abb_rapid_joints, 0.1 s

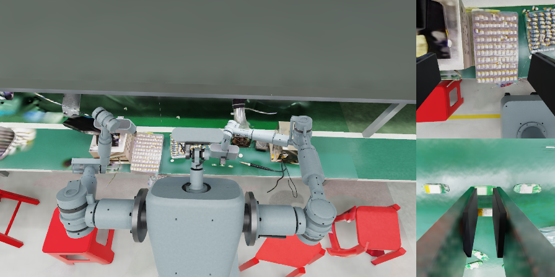R joints 27 83 -10 -70 76 72 -109, 456 -119 31, 0 1 -100, 6 100 1, 14. L joints -13 70 101 119 135 147 -35, 447 380 338, 32 0 -95, -2 -100 -1, 88. Camera -193 -29 1359, 52 0 -85, 3 -100 2
T_ROB_R: MoveAbsJ [27.2,82.7,-10.4,-70.2,76.3,71.8,-109.5], vmax, fine, tool0;
T_ROB_R: g_MoveTo 13.7;
T_ROB_L: MoveAbsJ [-12.9,70.2,101.2,118.8,135.2,147.3,-35.1], vmax, fine, tool0;
T_ROB_L: g_MoveTo 87.7;

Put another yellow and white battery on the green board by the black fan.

T_ROB_R: MoveAbsJ [26.7,82.8,-11.1,-71.8,75.5,71.6,-107.3], vmax, fine, tool0;
T_ROB_R: g_MoveTo 9.4;
T_ROB_L: MoveAbsJ [-12.6,70.0,100.9,119.0,135.1,147.2,-34.9], vmax, fine, tool0;
